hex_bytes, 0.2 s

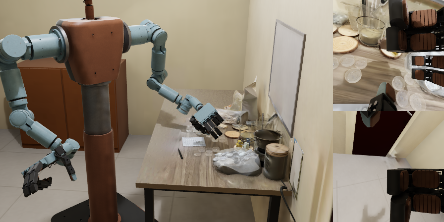R -376 662 1060, 63 70 -34, 57 -11 82, 144, tips -79 -43 124, -125 -203 92, -101 -217 86, -14 -82 62, 5 -92 53. L 248 754 1709, 51 84 21, 56 -14 -82, 51, tips -73 73 108, -80 134 114, -57 146 113, -12 82 61, 8 91 52. Base. Head 49 46. Camera 840, 0 34 94, 100 0 0

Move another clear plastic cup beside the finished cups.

8008008008008008000198008008008008008008008008008008008008008008007918248468018088079FB800800800800800800800800800800800800800800800800800800800800
